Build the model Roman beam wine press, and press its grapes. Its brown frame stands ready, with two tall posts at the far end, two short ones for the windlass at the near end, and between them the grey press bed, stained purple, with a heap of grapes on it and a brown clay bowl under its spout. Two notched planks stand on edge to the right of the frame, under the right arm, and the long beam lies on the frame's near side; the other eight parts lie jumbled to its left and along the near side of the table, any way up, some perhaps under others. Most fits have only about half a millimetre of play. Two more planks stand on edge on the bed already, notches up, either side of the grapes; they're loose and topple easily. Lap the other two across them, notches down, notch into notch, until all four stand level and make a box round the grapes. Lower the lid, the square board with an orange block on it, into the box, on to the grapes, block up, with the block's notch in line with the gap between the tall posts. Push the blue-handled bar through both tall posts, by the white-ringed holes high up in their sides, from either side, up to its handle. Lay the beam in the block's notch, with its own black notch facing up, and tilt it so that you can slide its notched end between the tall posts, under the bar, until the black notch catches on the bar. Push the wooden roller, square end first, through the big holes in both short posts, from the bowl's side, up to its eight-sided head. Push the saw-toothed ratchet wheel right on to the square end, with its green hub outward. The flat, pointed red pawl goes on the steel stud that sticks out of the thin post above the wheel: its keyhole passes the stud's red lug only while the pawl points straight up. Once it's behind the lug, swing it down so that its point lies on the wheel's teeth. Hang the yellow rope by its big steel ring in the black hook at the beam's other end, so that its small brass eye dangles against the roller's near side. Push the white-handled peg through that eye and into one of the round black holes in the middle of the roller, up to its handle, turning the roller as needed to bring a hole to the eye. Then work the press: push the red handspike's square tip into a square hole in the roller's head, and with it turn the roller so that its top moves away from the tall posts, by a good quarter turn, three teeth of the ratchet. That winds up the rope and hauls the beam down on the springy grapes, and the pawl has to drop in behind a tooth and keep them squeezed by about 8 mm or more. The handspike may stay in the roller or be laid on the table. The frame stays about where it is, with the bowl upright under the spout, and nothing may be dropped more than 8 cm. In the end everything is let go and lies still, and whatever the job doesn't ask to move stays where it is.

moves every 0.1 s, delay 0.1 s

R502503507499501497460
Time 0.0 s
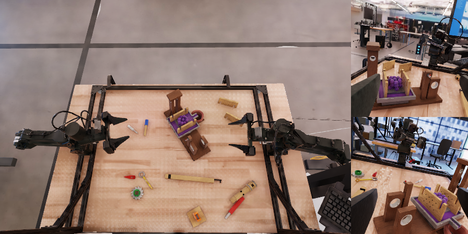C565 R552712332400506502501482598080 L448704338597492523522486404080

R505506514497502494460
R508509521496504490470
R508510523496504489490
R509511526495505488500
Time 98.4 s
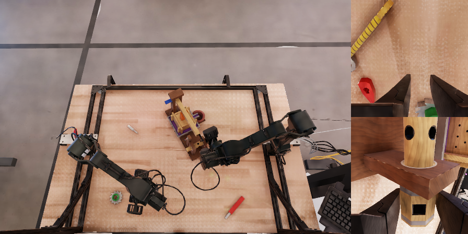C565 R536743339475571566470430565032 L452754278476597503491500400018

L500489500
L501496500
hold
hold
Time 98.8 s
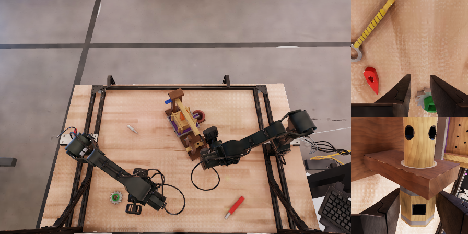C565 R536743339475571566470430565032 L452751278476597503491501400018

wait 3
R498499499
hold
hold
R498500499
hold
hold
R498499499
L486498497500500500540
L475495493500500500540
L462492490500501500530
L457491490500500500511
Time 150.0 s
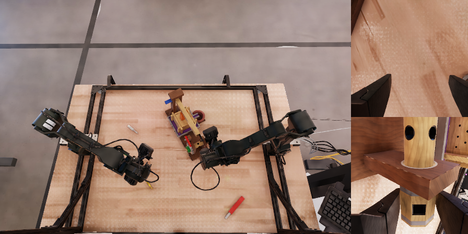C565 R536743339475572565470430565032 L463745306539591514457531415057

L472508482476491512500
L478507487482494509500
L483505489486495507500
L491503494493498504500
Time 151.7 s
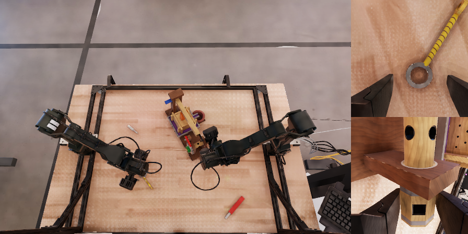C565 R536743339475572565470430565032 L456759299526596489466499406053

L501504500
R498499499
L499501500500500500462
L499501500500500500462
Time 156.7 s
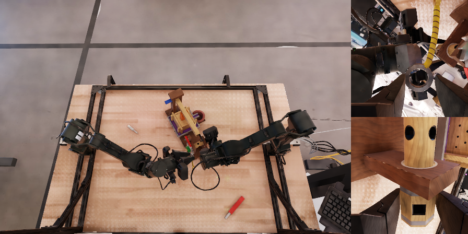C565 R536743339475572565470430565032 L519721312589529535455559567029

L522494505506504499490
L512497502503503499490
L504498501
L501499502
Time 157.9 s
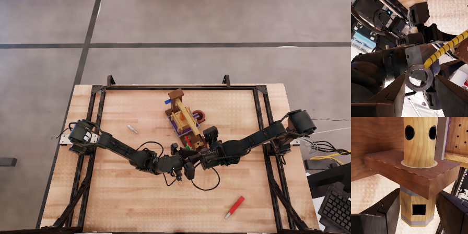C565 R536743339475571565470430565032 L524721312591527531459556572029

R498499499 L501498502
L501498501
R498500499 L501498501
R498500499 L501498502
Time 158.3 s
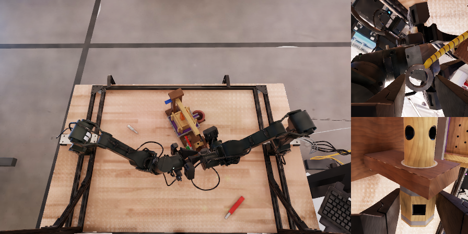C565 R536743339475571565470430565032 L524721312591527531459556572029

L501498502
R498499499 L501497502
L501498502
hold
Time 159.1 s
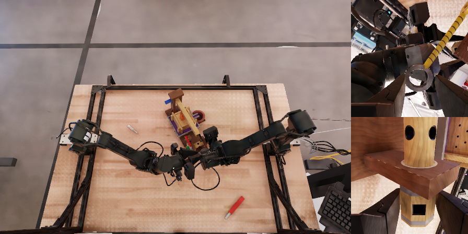C565 R536743339475571565470430565032 L524721312591527531459556572029

L501498502
L501499502
R498499499 L501498502
L501497502
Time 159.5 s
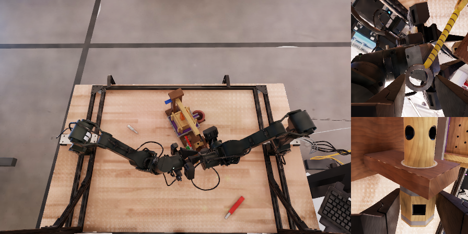C565 R536743339475571565470430565032 L524721312591527531459556572029

L501498502
L501498502
R498499499 L501499502
L501498501
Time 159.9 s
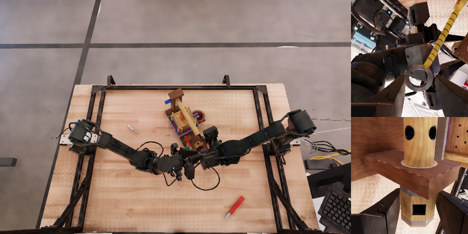C565 R536743339475571565470430565032 L524721312591527531459556572029

L501498502
R498499499 L501499502
L501498502
L501498501
L501497501
L501498502
R498500499 L501498502
L501498502
R499500498 L501498502
R498499499 L501498502
L501497502
R498499499 L501498502
R499499499500500501514 L501499502
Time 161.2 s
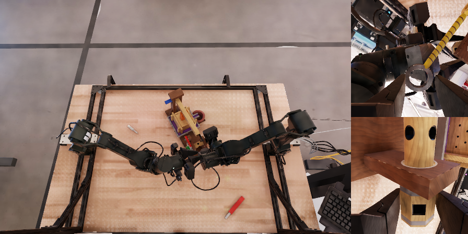C565 R536743339475572565470430565032 L524721312591527531459556572029

R499500499500500501514 L501497502
R498499499500500501511 L501498502
L501498501
L501498502
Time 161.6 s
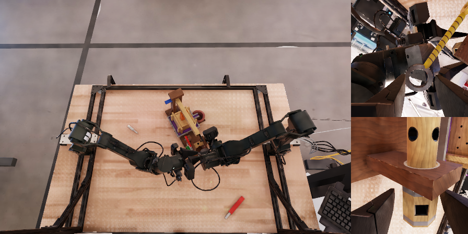C565 R536743339475572565470431565044 L524721312591527531459556572029

L501497502
L501498502
R498499500 L501498502
L501497502
L501498502
L500498503
R499499500 L501497502
R499499499 L501499502
L501498502
R498499500 L501497502
L501497502
L501498503
L501497502
R498498500 L501497503
L500498502
R498498499 L501497502
L501497502
R498499500 L501498502
R498498500 L501499502
L501497503
L500498502
R498499500 L501499503
R498499500 L501498502
R505499503 L500498502
R512499507 L501497501
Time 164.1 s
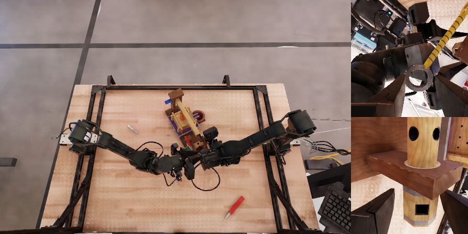C565 R537743339475572565470431565044 L525721312591527531459556572029

R519500511 L501497502
R523500513
R524498513499500502534 L506498502502501499490
R523496512497500506534 L512495505504501499490
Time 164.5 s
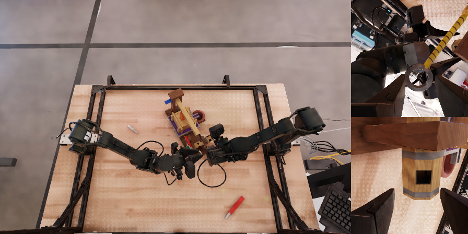C565 R545743343474572564471431566056 L525720313591525532459557571029

R517490508491501514523 L509497510504501499490
R511486503487501520505 L502498512
R507482500485501524500 L498501512
R507481500484501526500 L497501510
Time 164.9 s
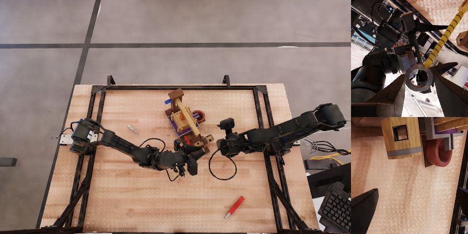C565 R550738345456573553488437577078 L527719317592523532461555574029

R505480499483501527500 L498501505
R505480499483501527500
R506479499483502527500
R506479499483502527500
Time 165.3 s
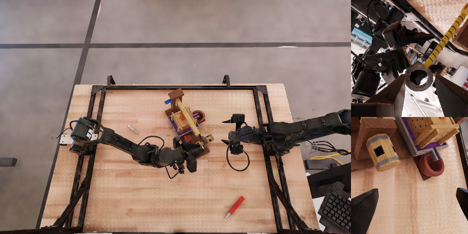C565 R552731344431562537510457590078 L527719319592523532460555574029

R506478499482501528500
R507479499482501528500
R506479499484501526500
R505480499485501524500
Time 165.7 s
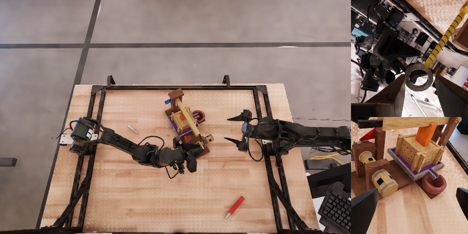C565 R554722343411538526523486596078 L527719319592523532460555574029

R504485500488501519500
R504489500490501515500
R502494500495501508500
R501498501498501502500
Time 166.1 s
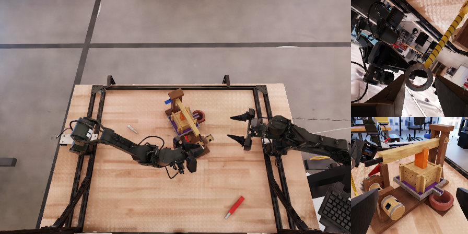C565 R555717343405522523525505597078 L527719319592523532460555574029

hold
hold
hold
hold
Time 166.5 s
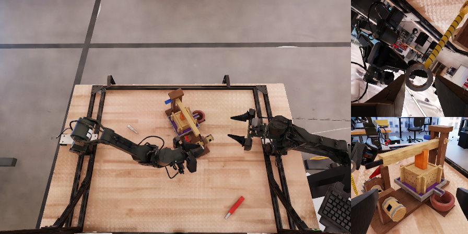C565 R555717343405522524525505597078 L527719319592523532460555574029

L499500501
L499499503
L499499505
L498499505
L498501504
L499499503501500499490
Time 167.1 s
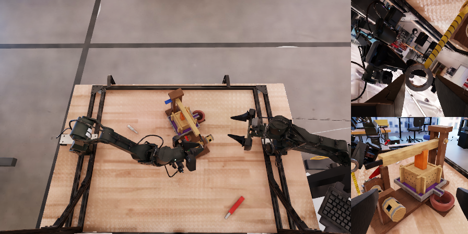C565 R555717343405522524525505597078 L526719320592524532460555574029

L499500504
L498499504
L498500504
L498499504
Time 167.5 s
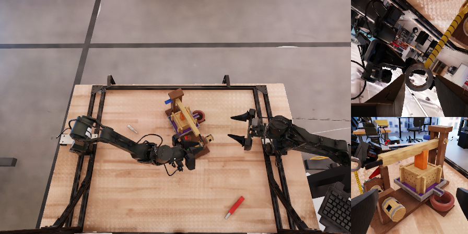C565 R555717343405522524525505597078 L526718322592523532461554575029

L498500504
L498500505500500499490
L498500505
L498500505
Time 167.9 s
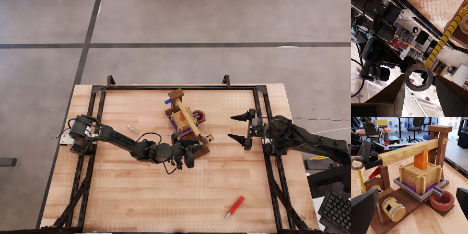C565 R555717343405522524525505597078 L525718324592522532461555574029

L499500504
L500500504
L500499505
L501499505
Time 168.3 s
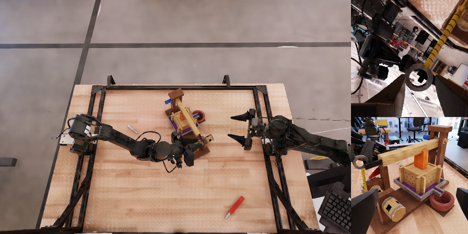C565 R555717343406522524525505597078 L525718325592522532461555574029

L503499502
L504499502
L503500502
L503501502501500499490
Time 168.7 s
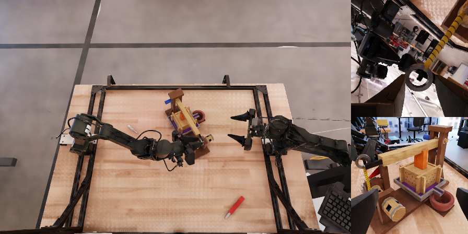C565 R555717343406522524525505597078 L526718326592522532461555574029

L504501501
L504499502
L502501501
L501503501
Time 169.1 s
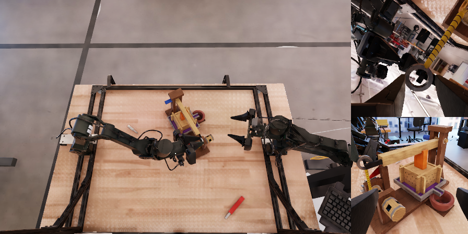C565 R555717343406522524525505597078 L527718327592521532462554575029

L501506501
L500505500
L499505501
L500504500
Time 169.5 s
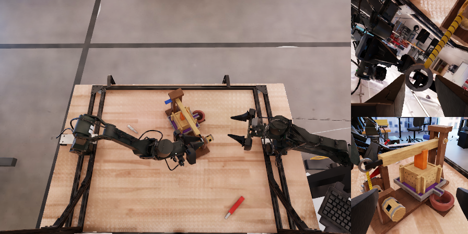C565 R555717343406522524525505597078 L527720327592521532462554575029

L500503500
hold
hold
hold
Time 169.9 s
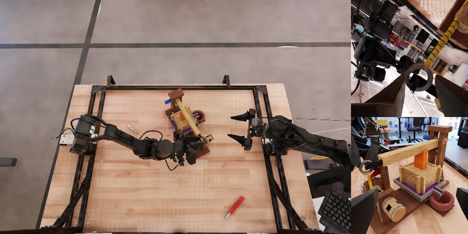C565 R555717343405522524525505597078 L527720327592521532462554575029

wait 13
L500500500500500500514
L500500500500500500506
hold
hold
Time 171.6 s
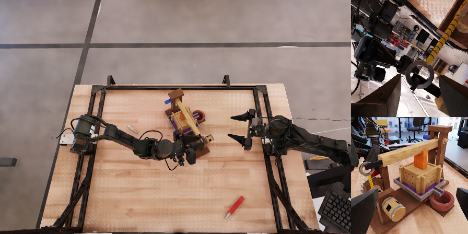C565 R555717343405522524525505597078 L527720327592521532462554575035

hold
hold
hold
hold
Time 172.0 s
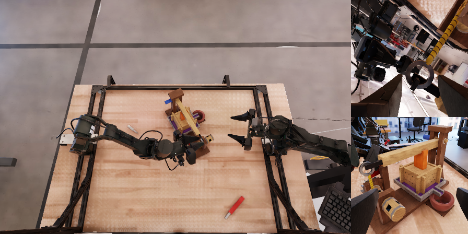C565 R555717343405522524525505597078 L527720327592521532462554575035

hold
hold
hold
hold
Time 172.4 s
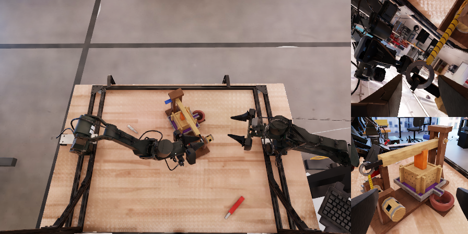C565 R555717343405522524525505597078 L527720327592521532462555575035

hold
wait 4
L492498497
L483498494
L474499493497499502508
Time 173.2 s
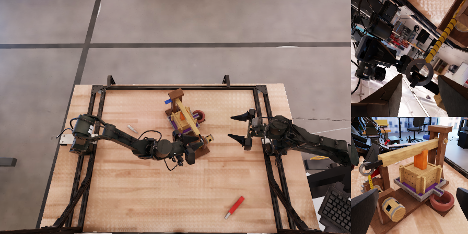C565 R555717343405522524525505597078 L524720326593521531462554575035

L468501497495497503508
L462505505488493505505
L459509512483489507500
L452512519476485510500
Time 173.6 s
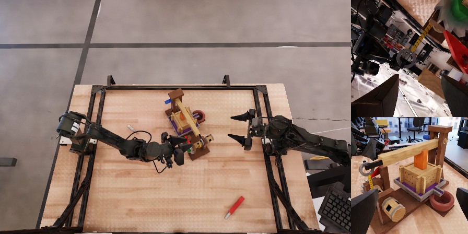C565 R555717343405522524525505597078 L509721327588531536452562562042

L447513523474482511500
L443515524472481512500
L441515525471481512500
L441517525470480512500
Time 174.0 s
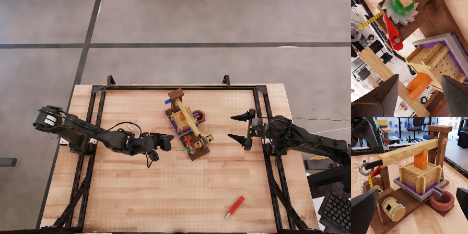C565 R555717343406522524525505597078 L487725337570559540430569521042

L442518524470480512500
L444519525470480512500
L446522526470480512500
L450524526470481512500
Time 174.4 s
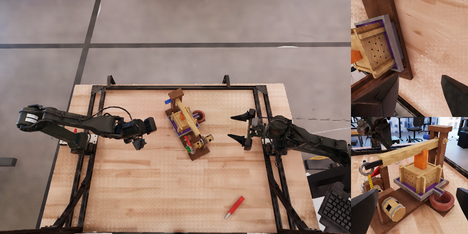C565 R555717343406522524525505597078 L464733347548583527421555472042

L452525526470480512500
L455524524472481511500
L457523522473482511500
L463520519477485509500
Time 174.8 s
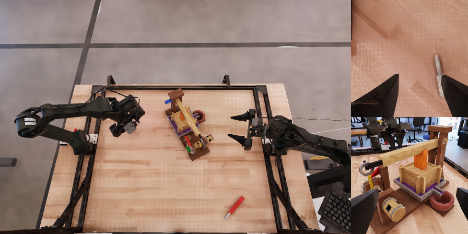C565 R555717343405522524525505597078 L445742357529596502428523434042

L469517516480487508500
L477513512485491506500
L481510510488492505500
L490505505494496502500
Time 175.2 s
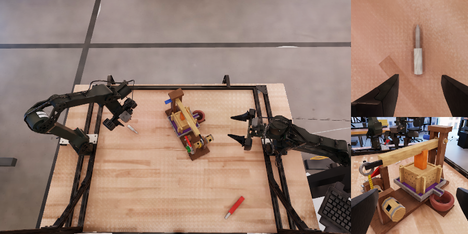C565 R555717343405522524525505597078 L434748362522596484438501421042

L497502502
hold
hold
hold
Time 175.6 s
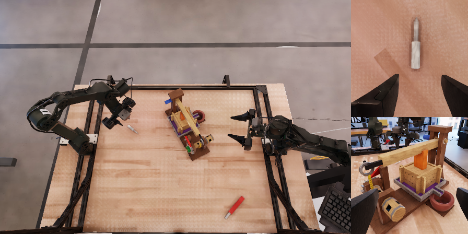C565 R555717343405522524525505597078 L433748362522596482440499420042

L502508499500500500495
L504516498500500500495
L505521497
L505522497
L503518497
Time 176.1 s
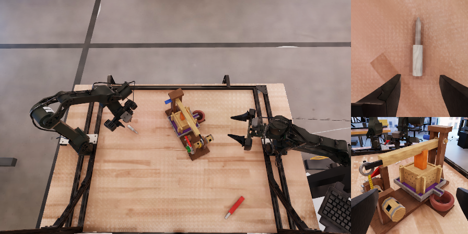C565 R555717343405522524525505597078 L435755361522596482439499420038

L501514497
L502510498
L501508499
L500504500
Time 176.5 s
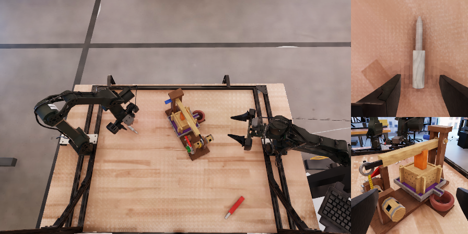C565 R555717343405522524525505597078 L436760361522596482439499420038

hold
L501500500500501500463
L500500500500500500463
L500500501500500500476
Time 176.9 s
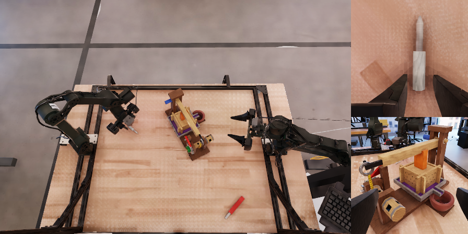C565 R555717343406522524525505597078 L436760360522596482439499421011

L500500500500500500490
L500500501500500500490
L500500500500500500490
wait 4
L500492500
L500484500
L500481500
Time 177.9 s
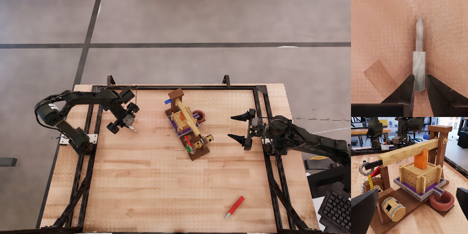C565 R555717343406522524525505597078 L436757361522596483439500420011

L500482500
L500490500
L500496500
hold
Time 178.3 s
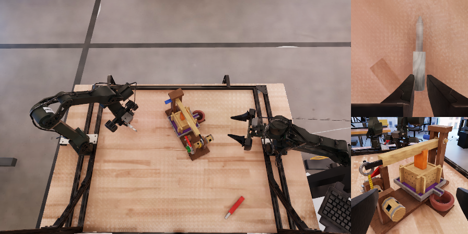C565 R555717343406522524525505597078 L436753361522596482439499420011

hold
L508494492498497499490
L515488484497494497490
L526479472494489495490
L533473465492486494490
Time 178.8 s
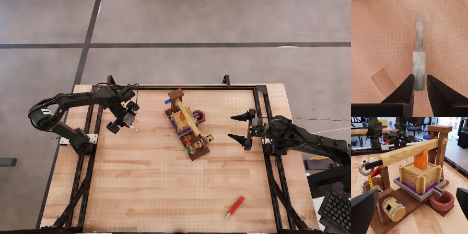C565 R555717343406522524525505597078 L442748355527594481445498416011

L540469460489483492490
L542469459489481491490
L546472458487477490490
L550475459485473488490
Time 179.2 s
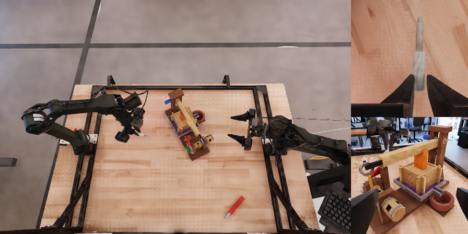C565 R555717343405522524525505597078 L458737339542587477469490405011

L551482464482469486490
L551487467481468486490
L551491470481468486490
L550493473481467486490
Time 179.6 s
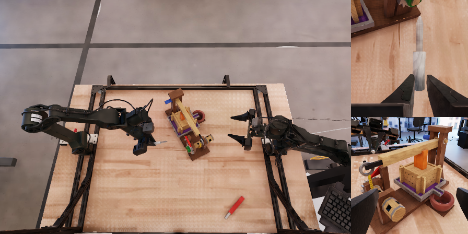C565 R555717343405522524525505597078 L479731325567572482508468405011

L549493473481467486490
L549493473481467486490
L549492473481468486490
L549493473481468486490
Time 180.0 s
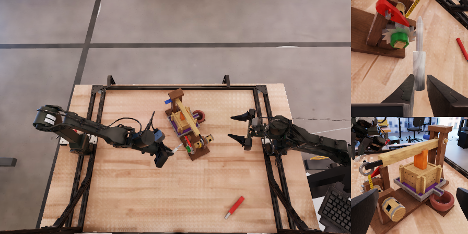C565 R555717343406522524525505597078 L499729314583555501539443428011

L549492474481467485490
L549493473481467485490
L546494475482468486490
L544495476482470487490
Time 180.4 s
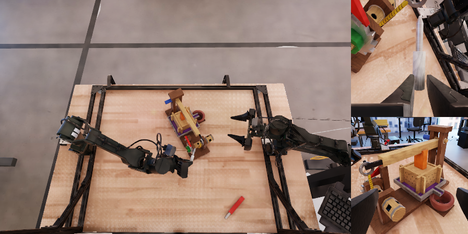C565 R555717343406522524525505597078 L519727304586542529550421465011

L538504487483470488490
L533514495483471488490
L525526506485473489490
L519532512487476490490
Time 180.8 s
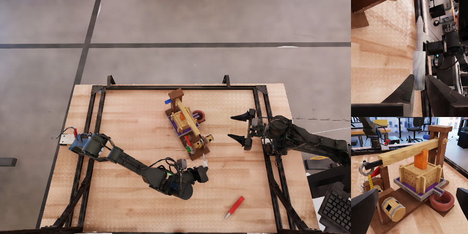C565 R555717343406522524525505597078 L533732301575537554542409503011

L512530515490482492490
L508524516492486494490
L501512516496493497490
L494506517499497499490
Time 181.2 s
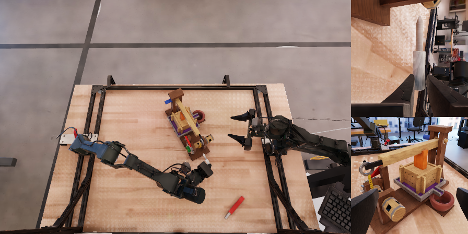C565 R555717343406522524525505597078 L536742308566538565532408521011

L495502510
L498500503
hold
hold
